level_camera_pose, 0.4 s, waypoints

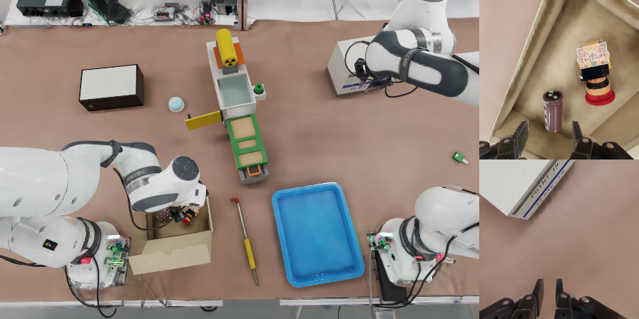R 406 799 557, 0 100 0, 79 0 -61, 15. L -261 978 182, -34 93 -12, 62 13 -77, 50. Camera 1053, -1 94 35, 100 1 0
R601700389500600500579500439015 L435744296466593488562513423050

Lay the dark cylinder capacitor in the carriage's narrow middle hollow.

L430757294467594488563512423050
